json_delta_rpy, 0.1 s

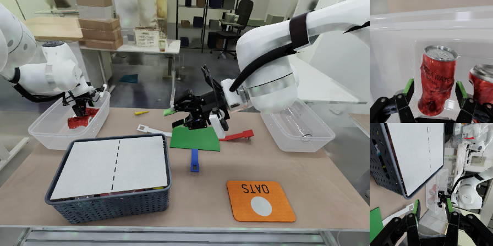R 363 44 222, 0 89 -45, -7 45 89, 50. L 654 455 30, 19 0 -98, -98 2 -19, 73. Camera -82 23 555, 79 -4 -61, -1 -100 5

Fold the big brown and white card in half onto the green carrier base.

{"right": {"grip": 0.59}, "left": {"position": {"x": -1.0, "y": 0.1, "z": 2.1}, "grip": 0.87}}
